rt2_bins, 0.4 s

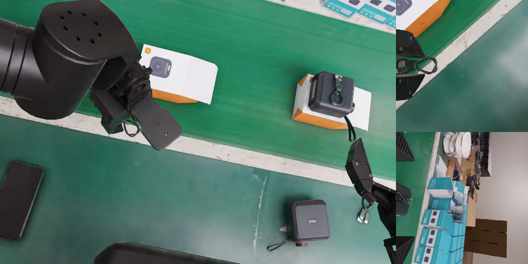R 376 -354 255, 94 23 -26, 25 -97 3, 108. L 324 106 133, 0 0 -100, -75 66 0, 27. Camera 159 35 845, 23 -10 -97, 19 -97 15

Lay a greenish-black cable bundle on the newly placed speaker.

0 128 128 128 128 128 128 0 153 156 135 128 128 113 207
